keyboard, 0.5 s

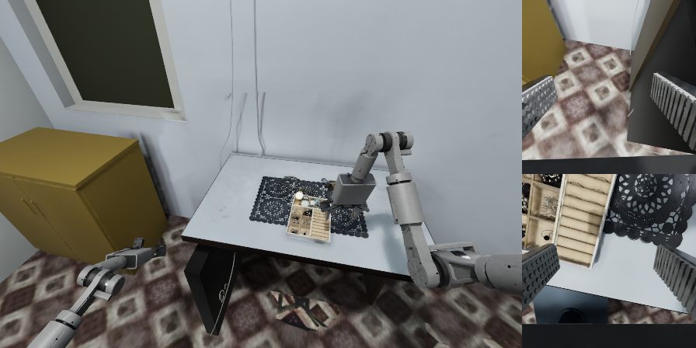R 263 577 533, -1 98 18, 100 0 1, 81. L -424 750 541, 2 68 74, 100 -3 -1, 81. Base. Camera 683, 0 59 81, 100 1 0

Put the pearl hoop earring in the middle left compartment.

B 25 -5 1.1
